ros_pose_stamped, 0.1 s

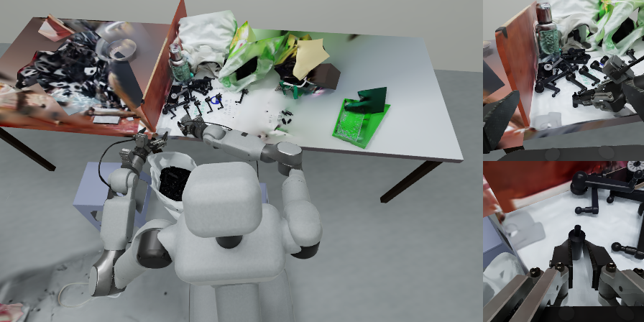R 675 260 28, 60 62 -50, 72 -69 0, 16. L 543 322 176, 93 -27 -24, -27 -96 0, 100. Camera -166 -37 1136, 48 -1 -88, -5 -100 -2
right_pose: {position: {x: 0.6745, y: 0.2602, z: 0.0277}, orientation: {x: -0.797, y: -0.340, z: -0.459, w: 0.196}}
right_gripper: {position: 0.0158}
left_pose: {position: {x: 0.5432, y: 0.3220, z: 0.1758}, orientation: {x: 0.781, y: -0.108, z: 0.609, w: 0.086}}
left_gripper: {position: 0.1004}

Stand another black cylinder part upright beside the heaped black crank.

right_pose: {position: {x: 0.6742, y: 0.2604, z: 0.0274}, orientation: {x: -0.797, y: -0.341, z: -0.459, w: 0.195}}
right_gripper: {position: 0.0345}
